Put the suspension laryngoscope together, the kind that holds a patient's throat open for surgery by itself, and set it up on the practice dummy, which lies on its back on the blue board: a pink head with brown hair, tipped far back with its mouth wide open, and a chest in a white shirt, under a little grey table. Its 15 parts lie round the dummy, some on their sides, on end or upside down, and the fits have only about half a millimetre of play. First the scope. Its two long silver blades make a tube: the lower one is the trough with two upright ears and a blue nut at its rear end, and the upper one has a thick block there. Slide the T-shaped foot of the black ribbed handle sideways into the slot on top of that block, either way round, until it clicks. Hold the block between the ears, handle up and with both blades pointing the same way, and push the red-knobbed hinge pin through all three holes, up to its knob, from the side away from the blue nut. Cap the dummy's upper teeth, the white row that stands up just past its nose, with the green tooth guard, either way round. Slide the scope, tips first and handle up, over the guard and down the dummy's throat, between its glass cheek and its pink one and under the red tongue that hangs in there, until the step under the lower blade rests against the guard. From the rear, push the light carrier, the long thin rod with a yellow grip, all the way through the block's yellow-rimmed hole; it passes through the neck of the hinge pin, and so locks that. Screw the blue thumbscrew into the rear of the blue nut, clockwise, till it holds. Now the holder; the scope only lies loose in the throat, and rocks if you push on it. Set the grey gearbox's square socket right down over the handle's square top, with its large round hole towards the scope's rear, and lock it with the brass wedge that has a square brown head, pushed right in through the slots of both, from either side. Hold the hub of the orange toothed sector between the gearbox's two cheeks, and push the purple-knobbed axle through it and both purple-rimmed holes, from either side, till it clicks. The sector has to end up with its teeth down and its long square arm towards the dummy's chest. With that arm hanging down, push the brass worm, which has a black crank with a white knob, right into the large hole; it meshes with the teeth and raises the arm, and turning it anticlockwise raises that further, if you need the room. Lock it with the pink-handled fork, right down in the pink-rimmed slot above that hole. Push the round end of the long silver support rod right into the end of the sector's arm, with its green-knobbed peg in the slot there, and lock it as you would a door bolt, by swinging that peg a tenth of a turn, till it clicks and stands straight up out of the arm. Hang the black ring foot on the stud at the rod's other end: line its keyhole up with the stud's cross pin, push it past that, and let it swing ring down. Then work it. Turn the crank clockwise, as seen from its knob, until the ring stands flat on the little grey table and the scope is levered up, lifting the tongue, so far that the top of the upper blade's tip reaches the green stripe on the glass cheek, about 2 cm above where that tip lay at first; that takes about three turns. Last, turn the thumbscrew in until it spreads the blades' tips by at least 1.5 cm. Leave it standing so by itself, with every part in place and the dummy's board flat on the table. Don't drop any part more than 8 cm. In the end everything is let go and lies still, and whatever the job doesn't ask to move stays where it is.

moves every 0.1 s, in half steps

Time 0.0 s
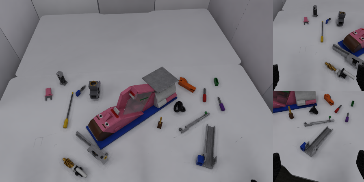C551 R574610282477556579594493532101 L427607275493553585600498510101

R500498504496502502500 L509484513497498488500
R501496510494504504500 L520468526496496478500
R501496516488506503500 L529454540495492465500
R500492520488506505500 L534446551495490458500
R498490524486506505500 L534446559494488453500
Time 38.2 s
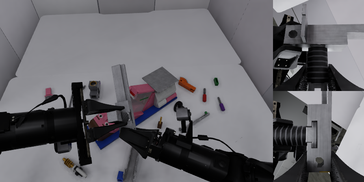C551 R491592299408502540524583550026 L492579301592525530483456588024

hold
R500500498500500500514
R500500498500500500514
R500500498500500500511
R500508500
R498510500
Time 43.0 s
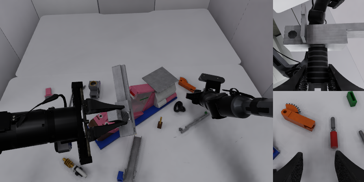C551 R566653370513571569597504478042 L492579301592525531483456588024

R523536516490502497500
R515532519492502499500
R512532521494500500500
R511528519
R507522517496500502500
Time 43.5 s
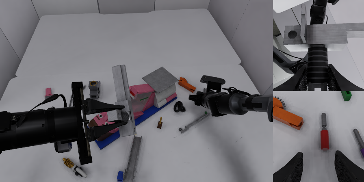C551 R571659372516574566597500476042 L492579301592525531483456588024

R503518514
R503514514
R503516512498500502500
R503516514
R501514514
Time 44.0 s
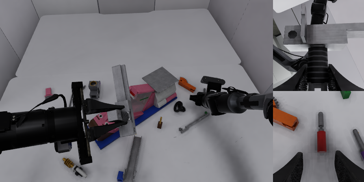C551 R573662374517575564597499475042 L492579301592525531483456588024

R499508512
R495504510
R493502508
R493502508
R493502508
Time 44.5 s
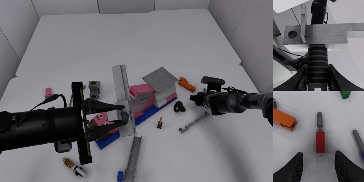C551 R573663374517575564597499475042 L492579301592525531483456588024

R493502508
R496502506
hold
hold
hold
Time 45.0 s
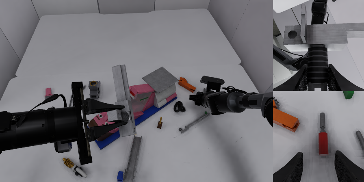C551 R572663375516575564597500476042 L492579301592525531483456588024

hold
R507510509
R513520515498502498500
R517524517
R511518511
R507514511
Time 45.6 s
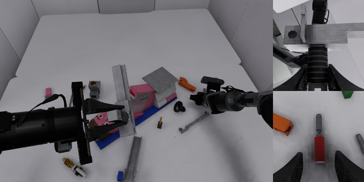C551 R575667377517576563597500475042 L492579301592525531483456588024

R503512510
R503512512
R503512512
R503512512
R503512512
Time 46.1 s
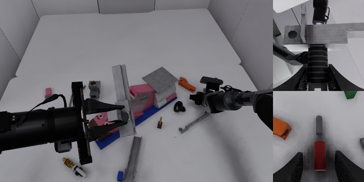C551 R575670380517576563597499475042 L492579301592525531483456588024

R501508508
R502504504
hold
R500502498500500500460
R500502498500500500460
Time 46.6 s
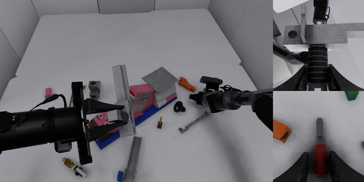C551 R575670381517575564597500475021 L492579301592525531483456588024

R500504498500500500473
R500504498500500500487
R500502496500500500487
R500502496498500500487
R500502496
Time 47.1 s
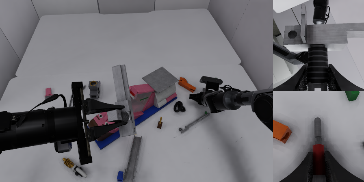C551 R575670381516575564597500475015 L492579301592525531483456588024

R502502496
R500502496
hold
hold
hold
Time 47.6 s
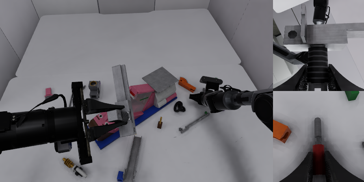C551 R575670381517575564597500475015 L492579301592525531483456588024

R500478500 L504504502498502500490
R500454500 L508510505496504502490
R481436490502490496490 L509522511494504504490
R461424483505482492490 L511536515489506507490
R467442487505484492490 L507532511491504507490
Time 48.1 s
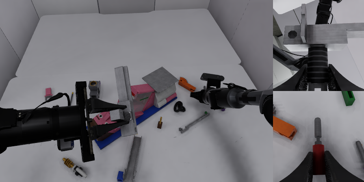C551 R573663379515576563598498479015 L493581303592527529484458589024

R454454476507476488490 L507538511489506507490
R449458464507470483490 L509544513487506509490
R460464473509478487490 L507538511489506507490
R456458475511474485490 L508542507487508509490
R452454468515470483490 L510546507487508509490
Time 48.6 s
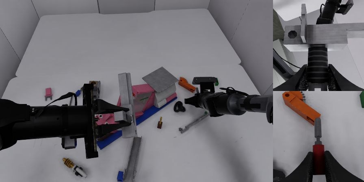C551 R564658371509574566599490498015 L494588306591534525489462592024

R445450458517464481490 L512554507483510511490
R439450455517460481490 L512560507483512511490
R439452453517460483490 L510560505483512511490
R440454451519460485490 L508560503483512511490
R440460447519458487490 L508558499483512511490
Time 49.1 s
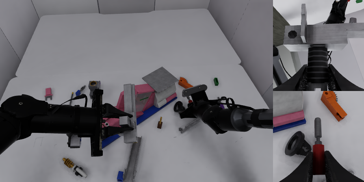C551 R553653358497570572594478526015 L495599308589543517496471596024

R440462445519458489490 L508558497483512511490
R458468467517472493490 L506540494487510507490
R459470465516472495490 L507540492487510507490
R455472456516468495490 L507544492485510507490
R462474467514474497490 L505536492487510507490
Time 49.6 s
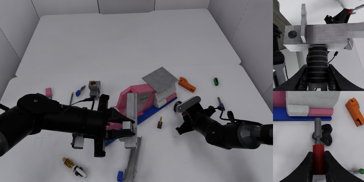C551 R544651347483567572584471546015 L496608309587549510501478598024

R457478461514470499490 L505538490485510507490
R453480454514466499490 L505542490485510507490
R459480461514472501490 L505536488486510505490
R457482457512470501490 L503540488483510507490
R456486448512468501490 L503542486483510507490
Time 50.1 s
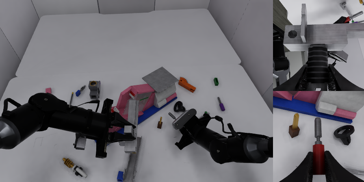C551 R538652336471566569572468561015 L496614309585553503506484599024

R459486457512472503490 L503536486485510507490
R460490451510470503490 L501538484485510507490
R456492442508466505490 L501540484483510507490
R460492447508470505490 L501538484484508505490
R460496443506468506490 L501540482483510507490
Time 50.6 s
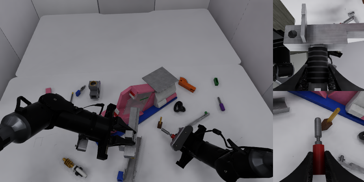C551 R533654323458567561557467575015 L496621308582557497511491599024

R459498439503468508490 L501542482483510507490
R460498441503470508490 L501540482483510507490
R461500437499468508490 L500540480483510507490
R461504431497468508490 L500542480483510507490
R463506433497470508490 L500540478484510505490
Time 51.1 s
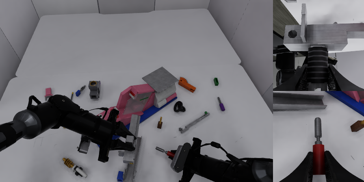C551 R528658310446569549540470587015 L496629308579561489515498599024

R465508429493470510490 L500542480486508503490
R467512431491472509490 L500540480488508503490
R469512433491474507490 L500540480488508503490
R474506450493480508490 L500534480488506501490
R466502467495484508490 L500532480490504501490
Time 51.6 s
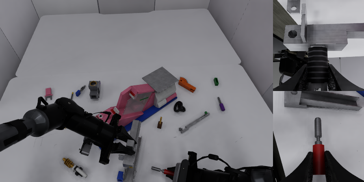C551 R524662297439571535526476594015 L496634307577561485519501598024

R460498479495488508490 L499530482492502501490
R457496485497490508490 L499528482492502501490
R457492491499492508490 L499526484490500499490
R460494493499494508490 L501522484490500499490
R464494495500496506490 L501520484490500499490
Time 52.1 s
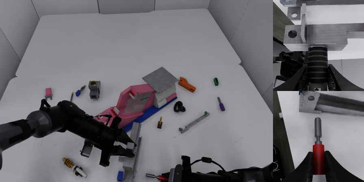C551 R520663293437572529520479596015 L496638307577562484520501598024

R466494497500498506490 L499520484490500499490
R468492500498498506490 L499522482490500499490
R472494500498498506490 L499520482490500499490
R476494500500498506490 L499516484490500499490
R480494498500498506490 L499512484490500499490
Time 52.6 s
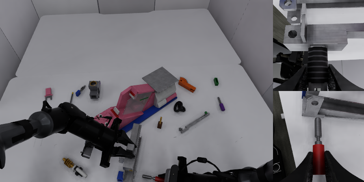C551 R517664293437572528520480596015 L496639306577562484520501598024

R482492501502498506490 L499512484490500501490
R482490503502498506490 L499510484490498501490
R482490503502498506490 L499510484490498499490
R482488503502498506490 L499508486492500499490
R484490501502498506490 L501506492
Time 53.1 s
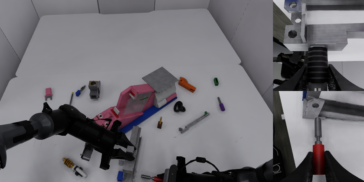C551 R516663293436572528520480596015 L496641305577562483519503598024

R490494501 L500502496
R492494499 L500498496
R494496500 L500498496
R498498500 L500498496
R498498500
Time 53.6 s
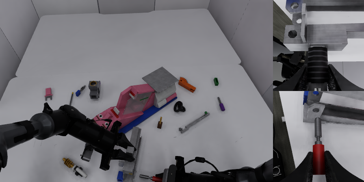C551 R515663293435570528519480596015 L496641305577561482519504598024

hold
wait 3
L500506500
L502510500
L502516502502500500490
L502520502
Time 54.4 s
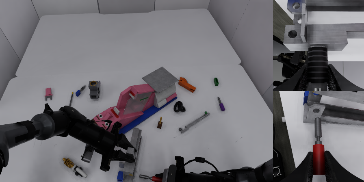C551 R515662293435570528519480596015 L496642304577561481520505598024

L502522502506498502490
L502522504506498502490
L502518504
L502512506
L500508504
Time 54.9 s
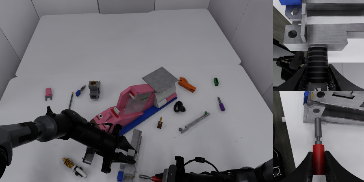C551 R515662293435570528519480596015 L497644304578561482519504598024

L500506504
L500506504
L500506504
L500506504
L500504502
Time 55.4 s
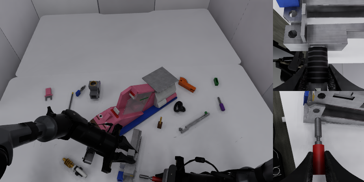C551 R515662293435570528519480596015 L497645304577561483519503598024

hold
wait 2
L500504500
L502510500
L500510500
L500506500
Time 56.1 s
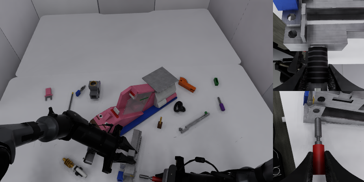C551 R515662293435570528519480596015 L497646304577562483519503598024

hold
hold
hold
L500506500
L500512500
L500512500
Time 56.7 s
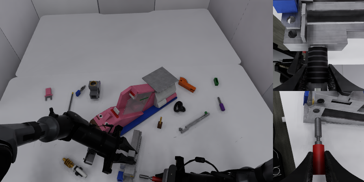C551 R515662293435570528519480596015 L497647304577562483519503598024

L500514500
L500516500
L500512500
L498512496
L498512494
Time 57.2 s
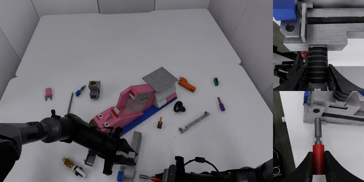C551 R515662293435570528519480596015 L497650304577562483519503598024

L498510496
L500506498
hold
hold
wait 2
L500502498502500500490
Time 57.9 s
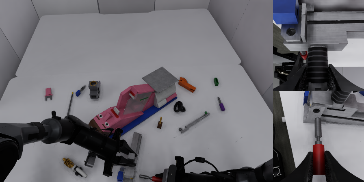C551 R515662293435570528519480596015 L497651304577562484519503598024

hold
hold
hold
hold
R494500502
R488500501
